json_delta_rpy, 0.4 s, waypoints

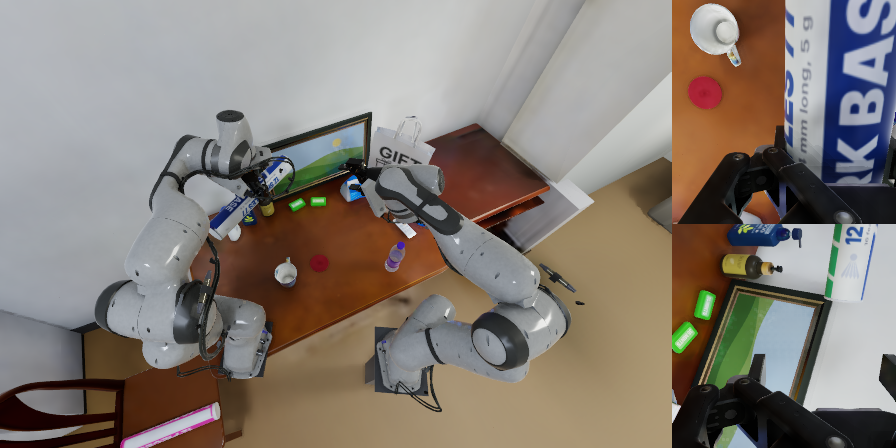R 474 -35 470, 39 78 -49, 18 45 87, 89. L 403 286 413, -2 4 -100, 46 89 3, 68. Camera -197 -36 1244, 52 2 -85, 7 -100 2

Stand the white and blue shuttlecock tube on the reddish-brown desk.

{"right": {"position": {"x": -1.8, "y": 55.6, "z": 2.8}, "rotation": {"roll": 6.2, "pitch": 10.4, "yaw": 1.5}}, "left": {"position": {"x": 27.7, "y": -101.7, "z": 7.5}, "rotation": {"roll": -2.2, "pitch": -0.9, "yaw": -16.2}, "grip": 0.62}}
